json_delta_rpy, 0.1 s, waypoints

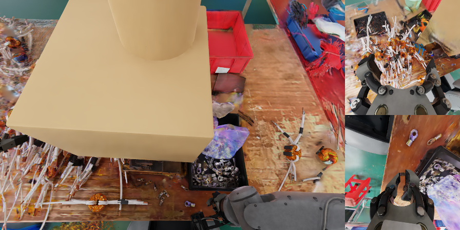R 150 -143 82, -2 15 -99, 93 36 3, 12. L 351 447 393, 75 -31 -59, -37 -93 2, 121. Camera 197 24 802, 42 -1 -91, 0 -100 1

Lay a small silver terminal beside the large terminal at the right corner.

{"right": {"position": {"x": -10.0, "y": -50.0, "z": -10.0}, "rotation": {"roll": -0.4, "pitch": 0.2, "yaw": -3.5}, "grip": 0.00}}
